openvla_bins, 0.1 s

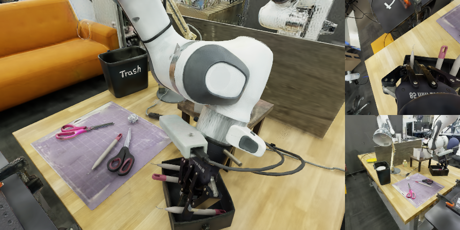R 26 195 435, -35 92 20, -32 -32 89, 22. Camera 486, -1 -79 -61

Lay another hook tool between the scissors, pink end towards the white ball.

128 128 128 128 128 128 63
